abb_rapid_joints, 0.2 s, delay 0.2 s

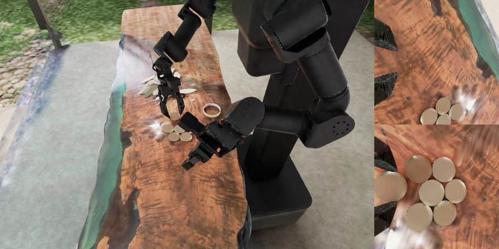R joints -23 -40 62 -99 17 22 58, 284 -75 14, -14 41 -90, 95 32 0, 53. L joints 31 20 4 -138 -33 59 -60, 279 252 113, 37 -31 -88, -64 -77 0, 40. Camera 371 778 917, -11 -65 -75, -99 17 0
T_ROB_R: MoveAbsJ [-22.7,-39.9,61.6,-99.3,16.9,21.5,58.1], vmax, fine, tool0;
T_ROB_R: g_MoveTo 52.8;
T_ROB_L: MoveAbsJ [31.2,19.7,3.6,-138.2,-33.1,58.6,-60.4], vmax, fine, tool0;
T_ROB_L: g_MoveTo 40.0;

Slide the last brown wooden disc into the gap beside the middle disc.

T_ROB_R: MoveAbsJ [-23.9,-37.6,62.2,-96.8,17.4,21.2,58.4], vmax, fine, tool0;
T_ROB_R: g_MoveTo 48.3;
T_ROB_L: g_MoveTo 39.9;
